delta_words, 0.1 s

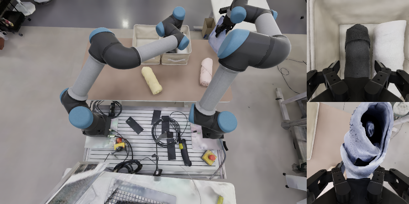R 510 801 837, 0 100 -1, 95 0 31, 57. L 156 881 847, -1 98 20, 100 2 -1, 78. Camera 1000, 1 94 35, 100 -1 0

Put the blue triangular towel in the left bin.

R up 30 cw 10 close 40 L right 3 up 29 away 1 tipright 1 close 1
